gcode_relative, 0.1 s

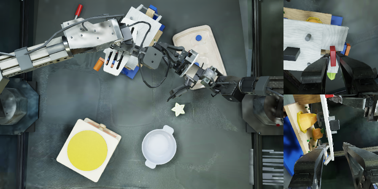R 182 -66 147, 52 86 0, 10 -6 99, 30. L 158 55 158, 0 -1 -100, -93 36 -1, 10. Camera -7 -7 856, 6 0 -100, 0 -100 0

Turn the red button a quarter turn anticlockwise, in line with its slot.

T1 G91 G1 X0.0 Y0.0 Z0.0 A0.0 B0.0 C0.0 S30.2
T2 G91 G1 X0.0 Y0.0 Z0.0 A0.3 B0.3 C7.9 S0.0
